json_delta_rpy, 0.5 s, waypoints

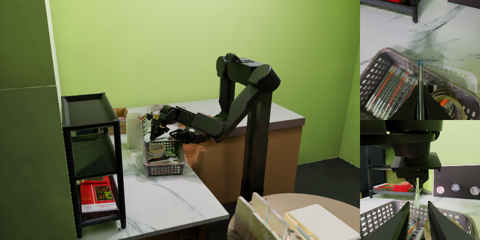R 445 6 148, 91 23 34, 25 -97 0, 26. L 573 43 163, 62 16 -77, 26 -97 1, 8. Camera 1010 1610 856, -33 -88 -34, -94 35 0

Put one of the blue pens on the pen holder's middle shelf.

{"right": {"position": {"x": 12.2, "y": 3.9, "z": -2.0}, "rotation": {"roll": -0.2, "pitch": 0.2, "yaw": -0.2}, "grip": 0.28}, "left": {"position": {"x": 1.9, "y": -0.7, "z": 4.0}, "rotation": {"roll": 0.5, "pitch": -0.9, "yaw": 0.0}, "grip": 0.00}}
